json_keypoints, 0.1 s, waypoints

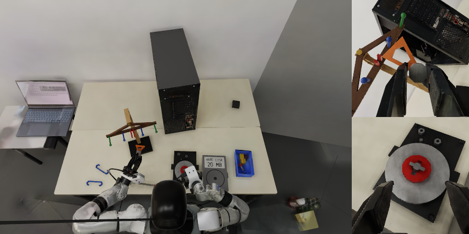R 228 -76 83, 68 29 -67, 40 -92 0, 62. L 268 155 244, 89 -43 12, -11 -47 -87, 21. Camera -83 -37 1147, 53 2 -85, -1 -100 -3
{"right": {"points": [146.2, -111.2, 164.1, 211.4, -38.4, 83.4, 243.7, -113.4, 83.1]}, "left": {"points": [160.7, 206.8, 229.6, 265.8, 145.4, 226.3, 270.3, 164.6, 261.9]}}

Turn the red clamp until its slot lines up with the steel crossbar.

{"right": {"points": [145.7, -110.1, 164.9, 211.6, -37.1, 84.8, 243.2, -112.6, 83.9]}, "left": {"points": [142.8, 243.2, 218.5, 251.3, 204.9, 253.9, 248.4, 216.7, 269.8]}}
